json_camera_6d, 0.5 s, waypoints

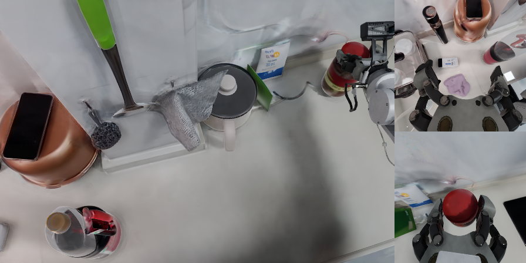R 420 -212 843, -3 -66 75, 100 -4 0, 78. L -472 232 513, 8 -50 86, 99 10 -3, 121. Camera 866, 0 -39 -92
{"right": {"position": [0.420, -0.212, 0.843], "rotation": [-0.028, -0.749, -0.661, 0.999, -0.041, 0.004], "gripper": 0.078}, "left": {"position": [-0.472, 0.232, 0.513], "rotation": [0.071, -0.860, -0.505, 0.994, 0.101, -0.033], "gripper": 0.121}}

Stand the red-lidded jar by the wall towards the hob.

{"right": {"position": [0.453, -0.261, 0.854], "rotation": [0.039, -0.732, -0.681, 0.995, 0.090, -0.040], "gripper": 0.037}, "left": {"position": [-0.472, 0.232, 0.513], "rotation": [0.071, -0.860, -0.505, 0.994, 0.101, -0.033], "gripper": 0.121}}
